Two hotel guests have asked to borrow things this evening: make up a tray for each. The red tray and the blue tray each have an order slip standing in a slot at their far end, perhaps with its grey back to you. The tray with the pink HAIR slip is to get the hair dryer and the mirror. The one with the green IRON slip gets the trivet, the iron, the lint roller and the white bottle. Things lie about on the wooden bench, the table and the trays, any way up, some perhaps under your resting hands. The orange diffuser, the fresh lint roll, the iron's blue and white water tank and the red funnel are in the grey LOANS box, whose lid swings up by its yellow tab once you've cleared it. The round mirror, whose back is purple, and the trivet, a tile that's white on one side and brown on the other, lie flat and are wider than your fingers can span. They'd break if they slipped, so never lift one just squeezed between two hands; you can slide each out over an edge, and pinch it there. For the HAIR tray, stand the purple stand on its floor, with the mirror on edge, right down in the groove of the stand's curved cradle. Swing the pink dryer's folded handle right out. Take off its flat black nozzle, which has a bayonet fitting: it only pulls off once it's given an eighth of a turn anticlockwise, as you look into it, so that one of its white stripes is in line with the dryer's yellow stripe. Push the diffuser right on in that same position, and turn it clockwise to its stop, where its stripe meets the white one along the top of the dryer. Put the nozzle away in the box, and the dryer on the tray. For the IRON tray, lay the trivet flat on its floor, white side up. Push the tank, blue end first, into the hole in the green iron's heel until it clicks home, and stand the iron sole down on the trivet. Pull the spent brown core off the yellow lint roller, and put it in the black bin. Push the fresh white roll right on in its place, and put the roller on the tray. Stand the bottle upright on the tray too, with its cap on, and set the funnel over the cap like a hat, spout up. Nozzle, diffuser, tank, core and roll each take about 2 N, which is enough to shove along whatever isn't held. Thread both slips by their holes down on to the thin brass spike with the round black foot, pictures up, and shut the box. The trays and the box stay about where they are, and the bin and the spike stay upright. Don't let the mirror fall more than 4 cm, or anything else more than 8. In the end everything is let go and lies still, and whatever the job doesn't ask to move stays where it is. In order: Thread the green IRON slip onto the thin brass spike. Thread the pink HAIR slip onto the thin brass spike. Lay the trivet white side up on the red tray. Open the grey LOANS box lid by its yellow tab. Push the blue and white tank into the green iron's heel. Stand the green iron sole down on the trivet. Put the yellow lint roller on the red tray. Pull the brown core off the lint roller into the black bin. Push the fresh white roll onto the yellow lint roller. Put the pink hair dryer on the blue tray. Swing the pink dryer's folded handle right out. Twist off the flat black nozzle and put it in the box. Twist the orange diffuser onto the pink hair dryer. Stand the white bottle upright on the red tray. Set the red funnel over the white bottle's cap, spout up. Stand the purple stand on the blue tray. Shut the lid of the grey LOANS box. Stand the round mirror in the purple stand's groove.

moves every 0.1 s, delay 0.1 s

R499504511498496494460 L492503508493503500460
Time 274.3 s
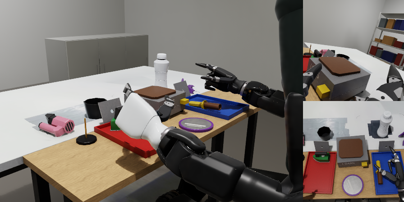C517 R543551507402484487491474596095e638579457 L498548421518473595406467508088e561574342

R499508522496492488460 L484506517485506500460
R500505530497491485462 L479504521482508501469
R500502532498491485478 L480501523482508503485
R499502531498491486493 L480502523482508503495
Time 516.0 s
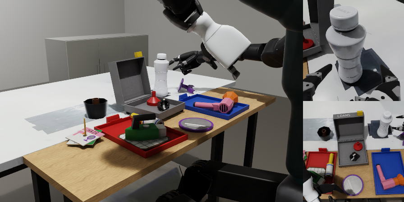C517 R520559562418547468464501593074e616537520 L549538441526575561567532432058e492460396

R486504494
R488502495
R490503497
R490503496
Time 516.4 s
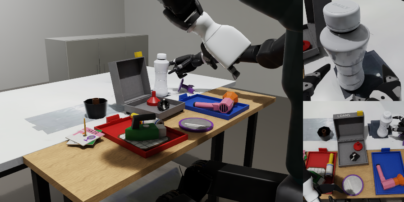C517 R515562560418546467464502593076e611537518 L549538441526575561567532432058e492460396

R490502497
R493500499
R494500499
R494501498
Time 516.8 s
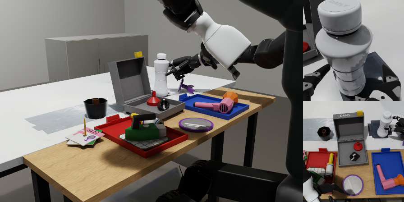C517 R512564559418546467464502593076e608537517 L549538441526575561567532432058e492460396

R493502498
R493501498
R495500499
R497499500
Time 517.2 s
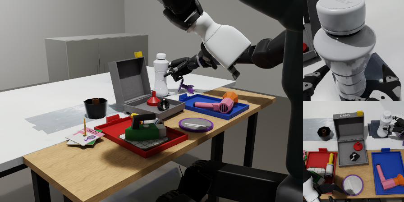C517 R510565558418546467464502593076e606537516 L549538441526575561567532432058e492460396

R499498501
R499498501
R499498501
R500499502
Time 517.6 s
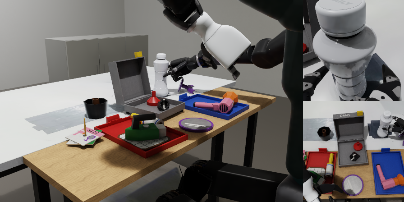C517 R510565558418546467464502593076e606537516 L549538441526575561567532432058e492460396

hold
hold
hold
hold
R500500500500500500460
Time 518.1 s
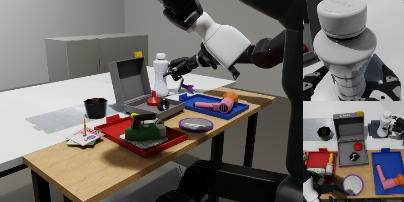C517 R510565558418547468464501593076e606537516 L549538441526575561567532432058e492460396

R500500500500500500460
R500500500500500500460
R500500500500500500460
R500500500500500500460
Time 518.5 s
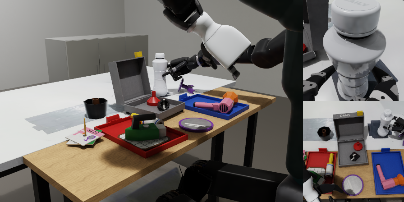C517 R510565558418547468464501593049e606537516 L549538441526575561567532432058e492460396

R500500500500500500460
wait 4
R501493498
R503486497
R511480489
